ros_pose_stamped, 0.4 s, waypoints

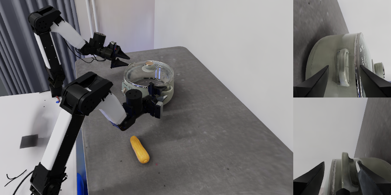R 476 23 123, 88 48 0, 0 0 -100, 45. L 371 327 129, 84 -47 -27, 13 -31 94, 44. Camera 199 -708 692, 21 77 -61, 97 -26 0
right_pose: {position: {x: 0.4755, y: 0.0232, z: 0.1231}, orientation: {x: -0.607, y: 0.360, z: -0.361, w: 0.610}}
right_gripper: {position: 0.0446}
left_pose: {position: {x: 0.3715, y: 0.3268, z: 0.1289}, orientation: {x: 0.725, y: 0.331, z: 0.359, w: 0.486}}
left_gripper: {position: 0.0444}

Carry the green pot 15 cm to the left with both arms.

right_pose: {position: {x: 0.5123, y: 0.0456, z: 0.1180}, orientation: {x: -0.618, y: 0.351, z: -0.347, w: 0.612}}
right_gripper: {position: 0.0000}
left_pose: {position: {x: 0.3993, y: 0.3123, z: 0.1169}, orientation: {x: 0.720, y: 0.349, z: 0.367, w: 0.474}}
left_gripper: {position: 0.0000}
